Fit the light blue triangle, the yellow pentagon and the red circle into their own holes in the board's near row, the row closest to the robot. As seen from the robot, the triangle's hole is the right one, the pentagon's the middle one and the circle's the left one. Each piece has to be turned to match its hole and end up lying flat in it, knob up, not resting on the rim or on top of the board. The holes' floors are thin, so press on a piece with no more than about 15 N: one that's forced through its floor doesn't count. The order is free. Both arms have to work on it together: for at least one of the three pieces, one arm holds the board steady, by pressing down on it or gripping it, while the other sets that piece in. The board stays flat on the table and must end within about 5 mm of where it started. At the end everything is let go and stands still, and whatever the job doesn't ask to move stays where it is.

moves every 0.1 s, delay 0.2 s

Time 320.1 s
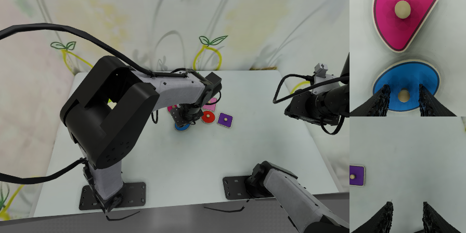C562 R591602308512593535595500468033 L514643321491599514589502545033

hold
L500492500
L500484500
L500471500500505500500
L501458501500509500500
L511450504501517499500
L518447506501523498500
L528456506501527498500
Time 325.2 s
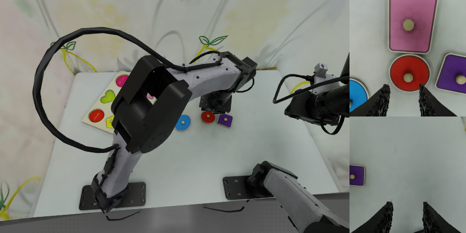C562 R591602308512593535595500468033 L540634328500599515598503480034

L503497501
L503497501
L503497502
L503497502
L502497501
L501498501
hold
L501499501
L501498501
L501498501
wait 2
L501499501
L501507501
L501513501
L501515500
L499520498
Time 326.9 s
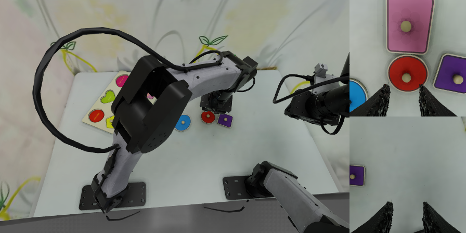C562 R591602308512593535595500468033 L540634328501599516598502480034

L497521497
L496520496
L496519497
L496516497
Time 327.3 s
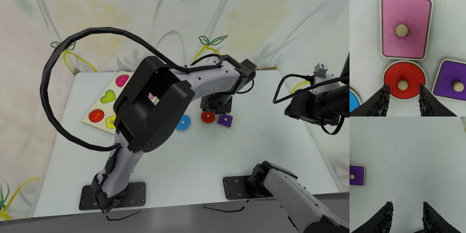C562 R591602308512593535595500468033 L541637329502599516598501480034

L497516497
L496516497
L495516496
L495514496
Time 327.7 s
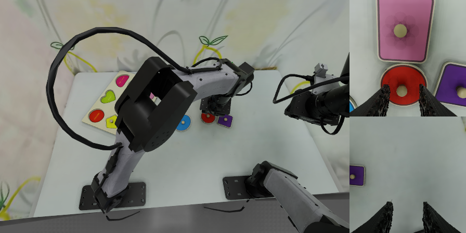C562 R591602308512593535595500468033 L541640329503599517598501480034

L495511496
L495509496
L495508496
L495508495
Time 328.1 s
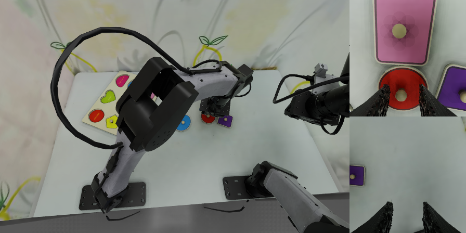C562 R591602308512593535595500468033 L542642329503599517598501480034

L494508495
L494508495
L494508495
L494508496
L494508495
L495506496
L497505497
L497505498
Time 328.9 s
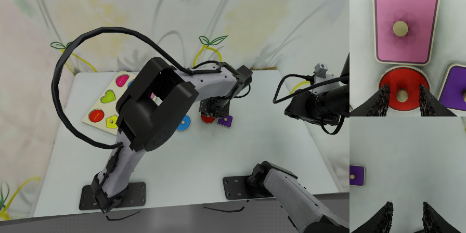C562 R591602308512593535595500468033 L541642329502599516598501480034

L497505498
L497505498
L497505497
L497505497
L497505497
L497505497
L496505498
L497504498
L498502499
L498501500
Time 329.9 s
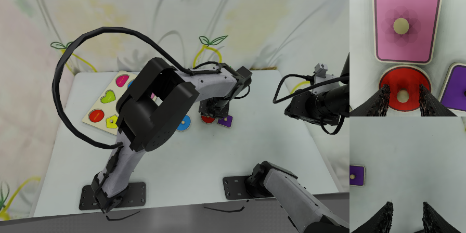C562 R591602308512593535595500468033 L541643328502599516598501480034

L498501500
L499501500
L499501499
L499501500
L498501500
L499501500
L499501500
L498501500
L498501500
L498502499499499500490
L498502499499499500490
L498502499500500500494
L498502500
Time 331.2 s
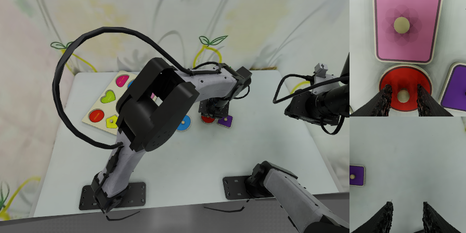C562 R591602308512593535595500468033 L541643328502599516598502480027

L498502500
hold
hold
hold
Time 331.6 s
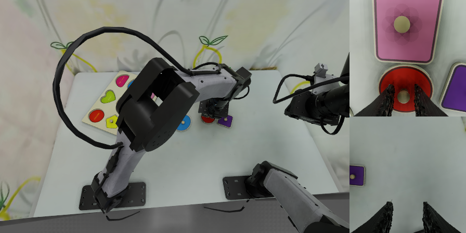C562 R591602308512593535595500468033 L540644328502599516598502480024

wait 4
L499500499499499500476
L499500500499499500476
L497501499499499501491
L497501499499499501491
L497501499499499501491
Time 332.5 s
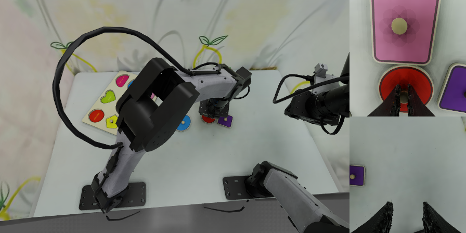C562 R591602308512593535595500468033 L541644328503599516598501480010

L496496498
L496490497
L495481495
L496472494
L494464493
L492455493
L493450496
L494447498502499497491
L494452500503499497491
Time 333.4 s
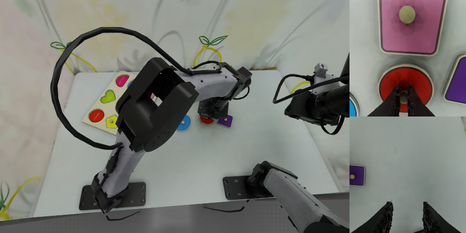C562 R591602308512593535595500468033 L539642326499599513598504479010

L494458500502499497491
L495466501502499498491
L496469502502499497491
L498470503503499497491
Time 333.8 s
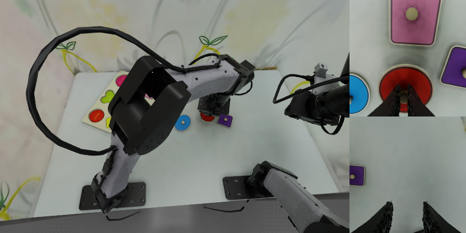C562 R591602308512593535595500468033 L538635325499599513598504479010

L499470503503499496491
L499471503503500496491
L499471504503499496491
L499471503503499496491
L500471503503499496491
L500471503503499496491
L499471503503499496491
L499471503503499496491
L499471503503499496491
L500471503503499496491
L499472503503499497491
L500474503503499497491
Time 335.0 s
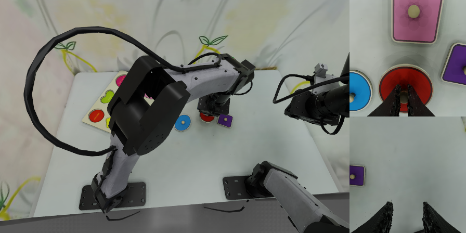C562 R591602308512593535595500468033 L537635325499599513598504479010

L500479503502499497491
L499483502
L500483502
L500483502
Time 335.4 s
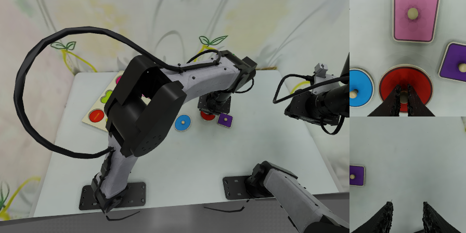C562 R591602308512593535595500468033 L537632325500599514598503479010

L500483502
L500483502
L500483502
L500483502
L500484503
L501488503
L500493502
L499496501
L499496501
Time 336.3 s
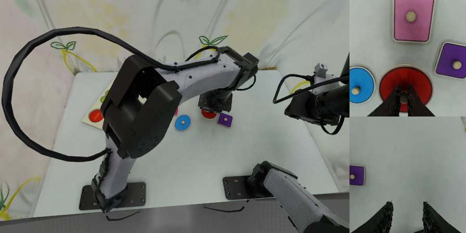C562 R591602308512593535595500468033 L538629325502599515598501479010

L500496502
L500496502
L500496502
L500496502
L500496502
L500496502
L499497501
L499498501
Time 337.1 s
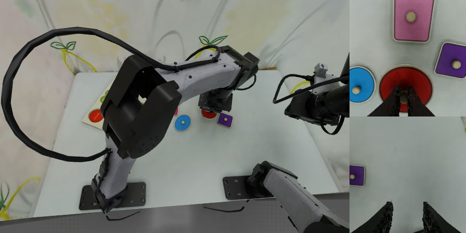C562 R591602308512593535595500468033 L538628325502599515598501479010

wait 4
L492498501
L484497501
L472497500
L462501498
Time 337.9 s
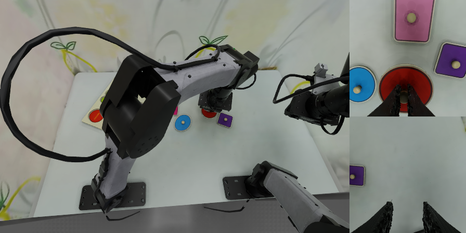C562 R591602308512593535595500468033 L537627326502599515598501480010

L457505498498501502491
L457506500
L463506500
L463506500499502500491
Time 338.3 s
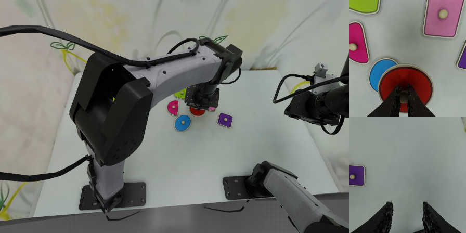C562 R591602308512593535595500468033 L524624326501599514599502483010

L463505499
L461505500
L459505500499503500491
L460505500499503500491
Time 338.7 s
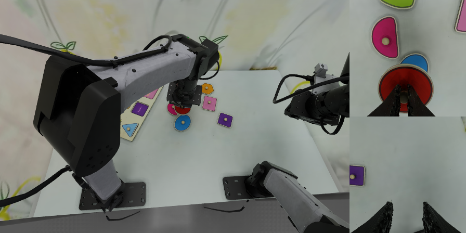C562 R591602308512593535595500468033 L510623326501599513599502485010

L461506499499503500491
L460507498498504500491
L460508498498504500491
L460508497498504501491
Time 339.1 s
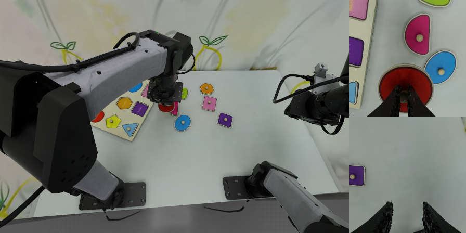C562 R591602308512593535595500468033 L498621327501599513599501487010

L460510496497504501491
L459511496497505501491
L459512495496505500491
L459513495496505500491
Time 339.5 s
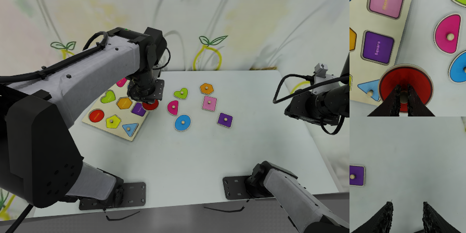C562 R591602308512593535595500468033 L482619328501599514599501489010

L460513494496505500491
L462513494496505500491
L462514493496505500491
L461514494496506500491
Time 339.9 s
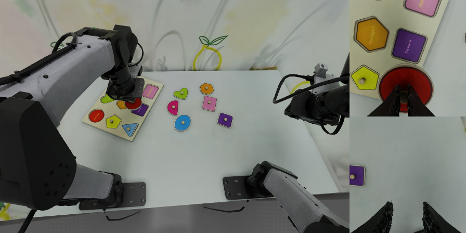C562 R591602308512593535595500468033 L467620329501599513600501490010

L462514493496506499491
L462514494496505499491
L462515495496506499491
L464515496495506499491
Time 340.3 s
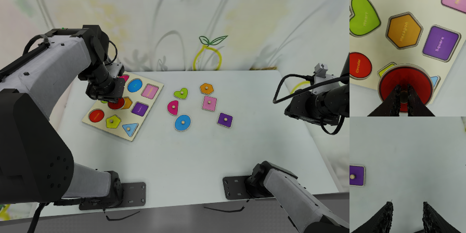C562 R591602308512593535595500468033 L452620329500599513600501492010

L464518498495506498491
L465521501495506498491
L472520502496506498491
L479524504498506498491
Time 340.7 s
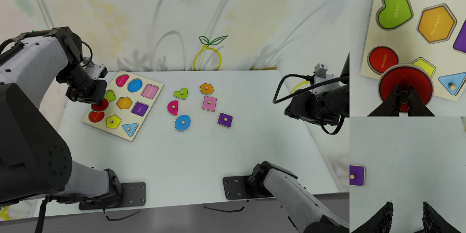C562 R591602308512593535595500468033 L438621327499599511600502492010

L486527506499506498491
L488529507499505498491
L493528506499504497491
L498530503498503497491
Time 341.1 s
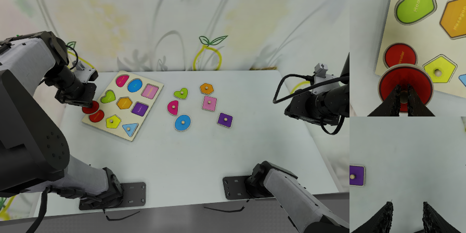C562 R591602308512593535595500468033 L430624326500600509600501490010

L501531501498503497491
L503532500497502497491
L503532500497502497491
L502529500497502497491
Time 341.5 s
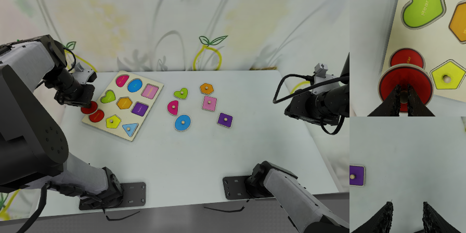C562 R591602308512593535595500468033 L428627327499599511599502489010

L503529500497502497491
L503529499497502497491
L504529498497501497491
L504527498496501497491
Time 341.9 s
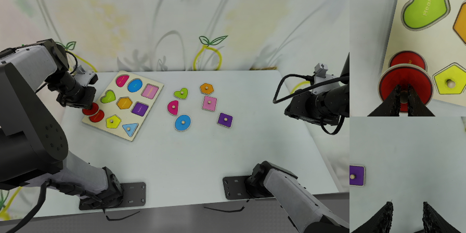C562 R591602308512593535595500468033 L428630328499599511599502489010

L504524498497501497491
L504522498497501497491
L504521498497501497491
L504520497496501497491
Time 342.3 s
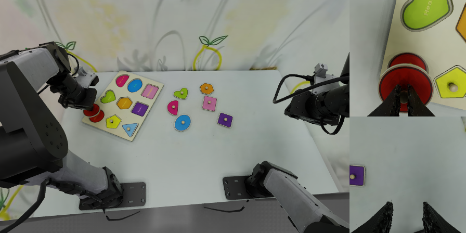C562 R591602308512593535595500468033 L428632328499599511599502488010

L504520497496501496491
L504520497496501496491
L504520497496501497491
L504520497496501497491
L505520497496502497491
L504520497496502497491
L504520497496501497491
L505520497496501497491
L505520497496501497491
L500500500500500500491
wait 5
L500506500
L500510500
L501514499500500498491
L501518498
L502519497
L504521497498501497491
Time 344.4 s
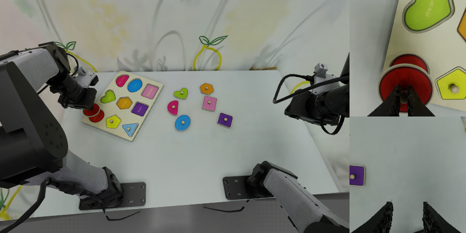C562 R591602308512593535595500468033 L427632328499599512599502489010

L505522497498501497491
L505522497498501497491
L505524496497501497491
L505524496497501497491
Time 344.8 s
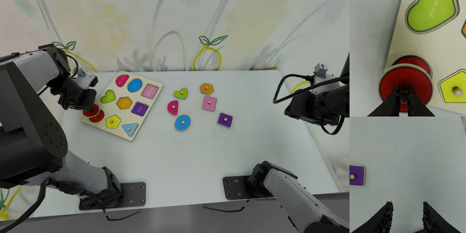C562 R591602308512593535595500468033 L427634328499599513599503490010

L505524497497501497491
L505525497497501497491
L505523496497501497491
L505521496497501497491
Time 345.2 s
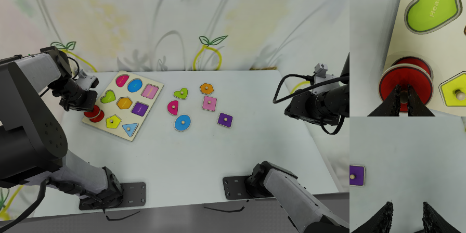C562 R591602308512593535595500468033 L427635328498599513599503490010

L505519496497501497491
L505519496497501497491
L505519495496501497491
L505519495496501496491
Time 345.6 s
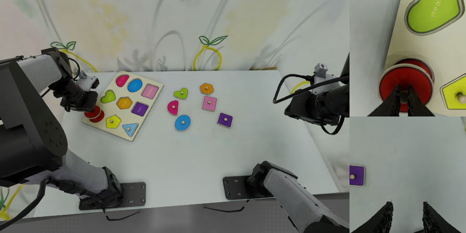C562 R591602308512593535595500468033 L427636329498599514599503490010

L506519495496501496491
L506518495496501496491
L505518495496501497491
L505518495496501497491
L505517495496501497491
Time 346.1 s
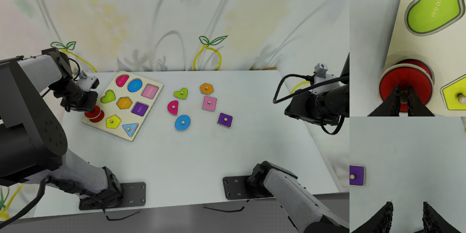C562 R591602308512593535595500468033 L427636329499599514599503490010

L505517495496501497491
L505518495496501497491
L505518495496501497491
L505517495496501497491
L505517495496501497491
L505518495496501497491
L505517495496501497491
L505517495496501497491
L505518495496501497491
L505517495496501497491
L505517495496501497491
L505517495496501497491
L505518495496501497491
L505518495496501497491
L505516495497501497491
L505512496498501498491
L504511497
L504511497498501498491
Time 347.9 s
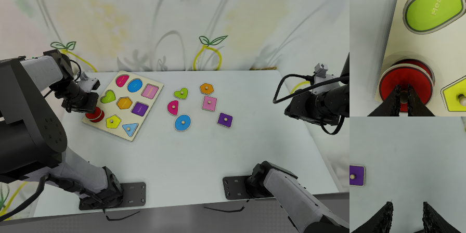C562 R591602308512593535595500468033 L427638328499599512599502490010

L504511497498501498491
L504511497
L504511497498501498491
L504511497498501498491
L504510497
L503507498
L502502500
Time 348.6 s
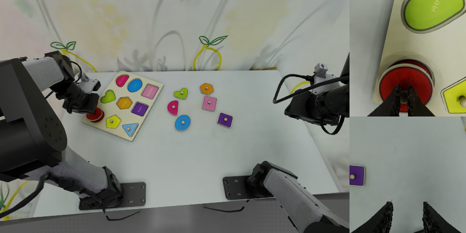C562 R591602308512593535595500468033 L427640328500599511599501489010

hold
hold
hold
hold
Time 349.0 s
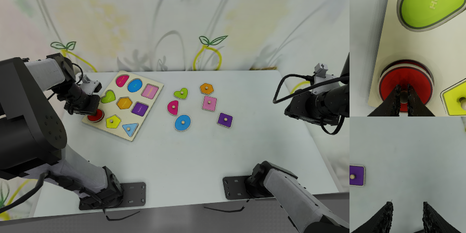C562 R591602308512593535595500468033 L428641327501599510599500489010

L501501501
L501503502
L501503503
L500504503
L500502502
L500501502
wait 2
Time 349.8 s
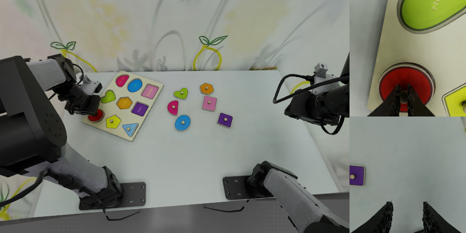C562 R591602308512593535595500468033 L428642328501599510599500489010

L501500502
L502501503
L502501503
L502501504501500501491
L502501504
L502501503
L501501502
